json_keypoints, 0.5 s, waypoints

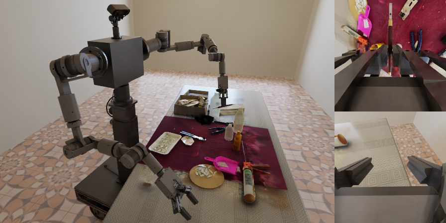R 743 -461 132, 74 -2 -67, 1 -100 3, 74. L 658 387 276, 22 -32 -92, -55 74 -39, 9. Base. Camera 928 -1076 910, -40 80 -44, 89 45 0
{"right": {"points": [654.3, -459.0, 213.0, 742.8, -413.9, 130.9, 743.3, -508.1, 133.8]}, "left": {"points": [631.9, 425.5, 386.4, 649.9, 397.5, 270.2, 665.9, 376.1, 281.5]}, "base": [0.0, 0.0, 0.000]}

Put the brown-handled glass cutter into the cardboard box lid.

{"right": {"points": [654.4, -459.0, 213.1, 742.8, -413.9, 130.8, 743.4, -508.0, 133.8]}, "left": {"points": [652.7, 590.4, 471.7, 691.0, 549.3, 365.1, 702.2, 536.6, 375.9]}, "base": [0.0, 0.0, 0.001]}
